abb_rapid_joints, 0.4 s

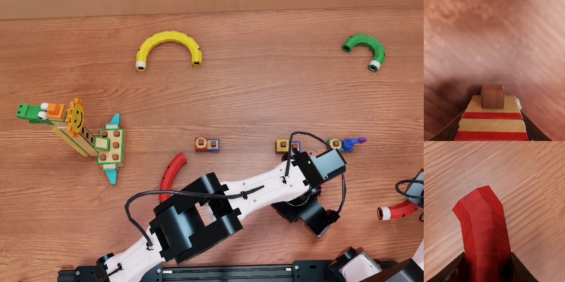R joints -53 67 36 -31 -8 -16, 183 -450 102, 40 -29 -87, -57 -82 1, 29. L joints -65 131 97 -52 15 73, 153 -171 19, -20 -16 -97, -66 75 1, 31. Camera 19 24 908, 34 1 -94, -2 -100 -1
T_ROB_R: MoveAbsJ [-52.5,66.9,36.0,-30.9,-8.4,-16.1], vmax, fine, tool0;
T_ROB_R: g_MoveTo 29.0;
T_ROB_L: MoveAbsJ [-64.7,131.2,97.2,-52.3,14.8,73.5], vmax, fine, tool0;
T_ROB_L: g_MoveTo 31.2;

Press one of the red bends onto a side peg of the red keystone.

T_ROB_R: MoveAbsJ [-52.4,64.6,34.6,-30.7,-10.4,-18.6], vmax, fine, tool0;
T_ROB_R: g_MoveTo 0.0;
T_ROB_L: MoveAbsJ [-64.6,129.1,100.0,-55.1,14.7,73.5], vmax, fine, tool0;
T_ROB_L: g_MoveTo 0.0;
